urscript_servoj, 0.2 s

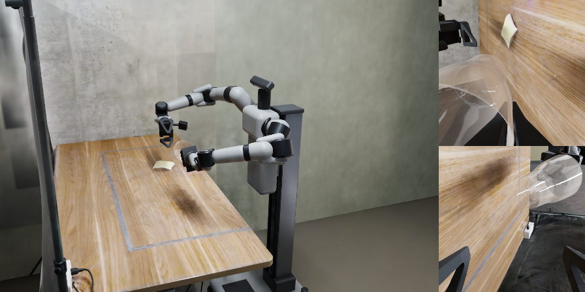R joints -49 72 -43 -96 -34 -71 3, 452 -166 201, 10 92 -38, 6 38 92, 89. L joints 52 128 74 -115 13 -53 -11, 436 64 172, 8 -90 -44, -10 43 -90, 5. Torso joints 607. Base. Camera 887 1672 849, -33 -88 -34, -93 35 0
servoj([-0.8581, 1.2493, -0.7433, -1.6725, -0.6002, -1.2461, 0.0503]) # right
rq_move(4) # right
servoj([0.9003, 2.2263, 1.2968, -2.0033, 0.2203, -0.9173, -0.1941]) # left
rq_move(242) # left
set_torso([0.607])
set_base([0.000, 0.000, 0.0000])

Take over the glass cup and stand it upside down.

servoj([-0.8159, 1.2178, -0.7048, -1.6843, -0.6157, -1.2461, 0.1226]) # right
rq_move(1) # right
servoj([0.9276, 2.2986, 1.2504, -1.9860, 0.1065, -0.9195, 0.0769]) # left
rq_move(255) # left
set_base([0.000, 0.000, 0.0005])
